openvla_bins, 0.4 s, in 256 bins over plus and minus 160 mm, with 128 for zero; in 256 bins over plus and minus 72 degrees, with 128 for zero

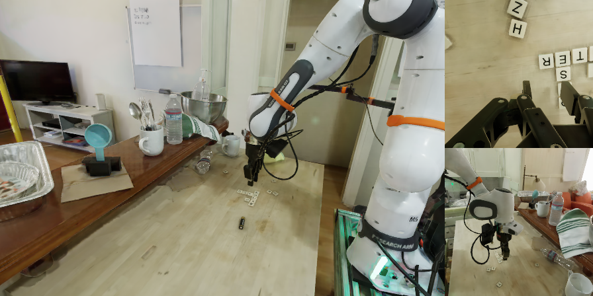R 121 131 938, -3 92 39, -52 32 -79, 39. Camera 525, 4 -92 -39

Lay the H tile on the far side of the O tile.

159 142 136 128 140 133 110
